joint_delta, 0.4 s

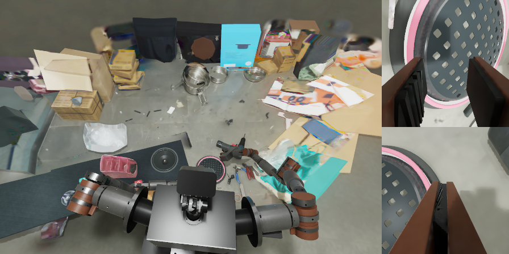R joints -53 69 37 -42 78 34 -39, 574 -200 90, 32 46 -83, 73 -68 -10, 0. L joints -98 -104 153 -59 27 47 -141, 395 -44 86, 46 -37 -81, 62 -51 59, 28. Camera -193 10 1540, 57 4 -82, 9 -100 2

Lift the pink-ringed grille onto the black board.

L502499500513515488488499
